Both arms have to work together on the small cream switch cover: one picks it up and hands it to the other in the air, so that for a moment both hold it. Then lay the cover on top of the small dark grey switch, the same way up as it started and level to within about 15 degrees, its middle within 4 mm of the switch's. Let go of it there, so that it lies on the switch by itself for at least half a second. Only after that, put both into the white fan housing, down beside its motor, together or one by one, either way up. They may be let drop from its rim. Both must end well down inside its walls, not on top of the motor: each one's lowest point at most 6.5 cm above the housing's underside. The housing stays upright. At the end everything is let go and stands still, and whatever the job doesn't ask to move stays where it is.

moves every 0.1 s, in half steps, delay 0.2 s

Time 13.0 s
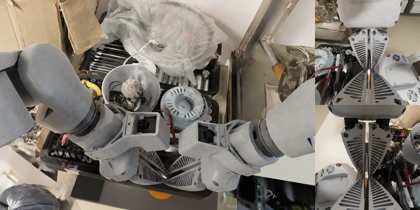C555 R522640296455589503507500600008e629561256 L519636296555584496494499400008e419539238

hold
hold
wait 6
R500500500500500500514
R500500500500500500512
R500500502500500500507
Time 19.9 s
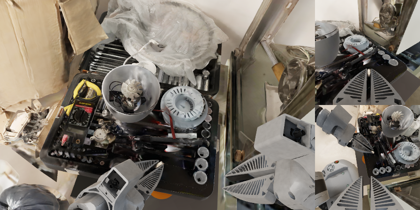C555 R549624289466593514537500593019e646541247 L519653310558553561573499432008e414563208

L498506496
L498506496
L498506496
L498504498
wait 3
L500502500
L500504500
L500504500
hold
L500504500500498500521
L500504500500498500521
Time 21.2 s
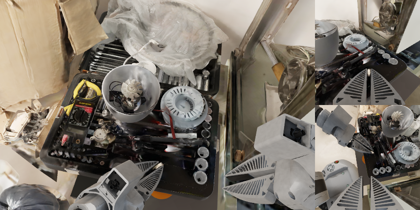C555 R549624289466593514537500593019e646541247 L519654309558554561573499432012e414563208

L500500500500500500513
hold
hold
hold
hold
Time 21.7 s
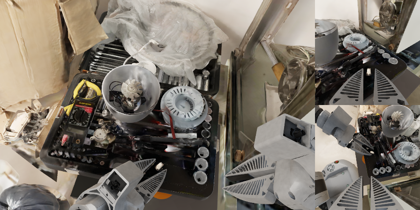C555 R549624289466593514537500593019e646541247 L519654309558554561573499432028e414563209

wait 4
L504502504
L505502507
L509502507
L508508505
L506512503
L506508501
L504504498498500500495
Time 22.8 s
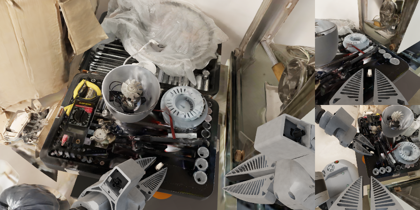C555 R549624289466593514537500593019e646541247 L520656311558554561573500432028e415564209

L504504496498500500495
L500500500500500500495
L500500500500500500495
L500500500500500500495
L500500500500500500495
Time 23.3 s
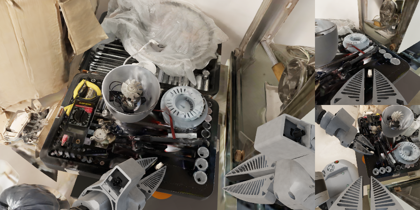C555 R549624289466593514537500593019e646541247 L519656311557554561573500432018e415565209

L500500500500500500495
L500500500500500500495
L500500500500500500495
L500476500500500500495
L500452502500500500508
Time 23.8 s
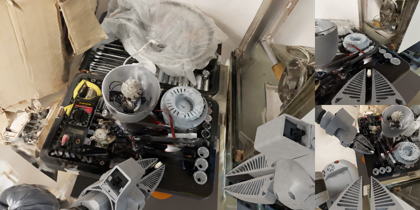C555 R549624289466593514537500593019e646541247 L519655311557554561573500432015e414563209

L499428508
L497420512
L494416519
L493418523500502500500
L490420533
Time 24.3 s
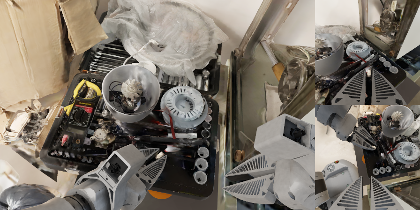C555 R549624289466593514537500593019e646541247 L518638314558554561573500432015e411556210

L490422539500504500500e494478503
L487432551e499490510
L489454549496504498500
L486470555
L486480553500502498500
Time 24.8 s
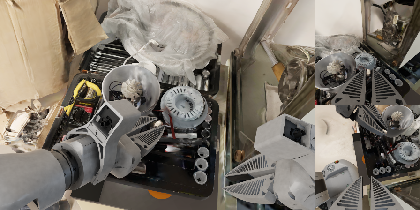C555 R549624289466593514537500593019e646541247 L515623324559555559571500429015e410550212

L492492539
L493496531
L495496524
L498500518
L499504514
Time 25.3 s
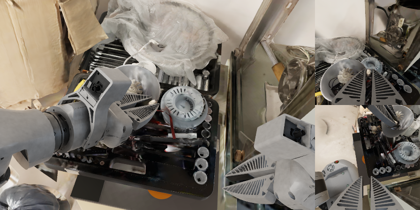C555 R549624289466593514537500593019e646541247 L511620334560554559570499429015e412550217

L499504512500502500500
L499504512
L501500512
L503500510
L503500510
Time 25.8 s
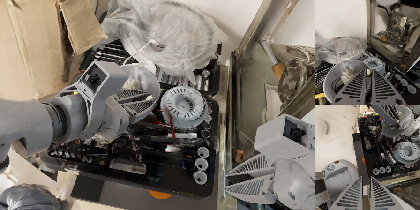C555 R549624289466593514537500593019e646541247 L510622337560555558570499428015e413551219

L503498506
L504496502
L506496501
L506496501
L504496500
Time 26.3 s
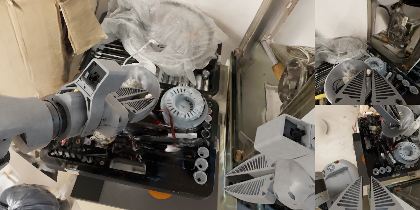C555 R549624289466593514537500593019e646541247 L510622338560555558570499428015e413551220

L504496500
L506496501
L506496501
L504496500
L504496500
L506496501
L506496501
L504496500
L504496500500502498514
L506496501500502498514
L504496502502500498508
L504496502
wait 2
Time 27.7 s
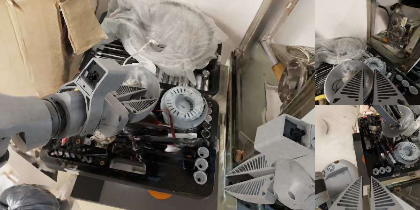C555 R549624289466593514537500593019e646541247 L510622338561554558569499428027e413551220

L500482498
L498464496
L497444492500500500533
L493436491498500500533
L496458496500500500518
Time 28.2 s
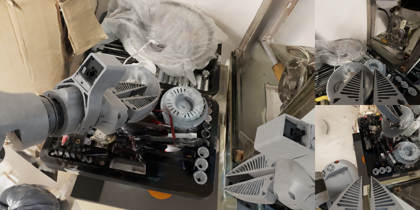C555 R549624289466593514537500593019e646541247 L510616337561554558569499428042e412549219

L498486498
L502498496
L504498496
L504498496
L504500496
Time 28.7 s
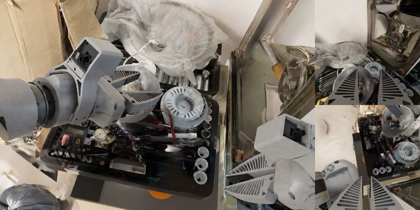C555 R549624289466593514537500593019e646541247 L509610337561554558570500428060e410546218

L504500496
L504500496
L504500496
L504498496
L502498498
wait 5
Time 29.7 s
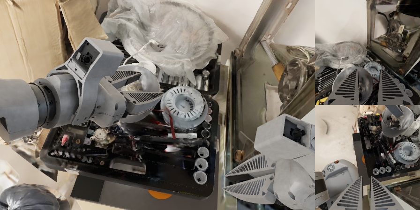C555 R549624289466593514537500593019e646541247 L509610337561554558569499428060e410546218

hold
hold
hold
hold
hold
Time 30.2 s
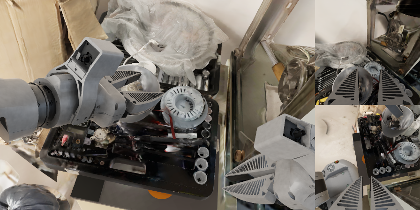C555 R549624289466593514537500593019e646541247 L509610337561554558570499428060e410546218

hold
hold
hold
hold
hold
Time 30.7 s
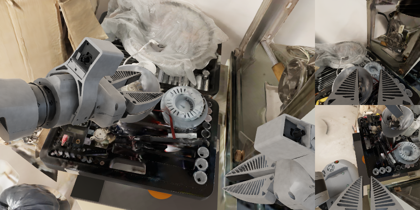C555 R549624289466593514537500593019e646541247 L509610337561554558569499428060e410546218

done
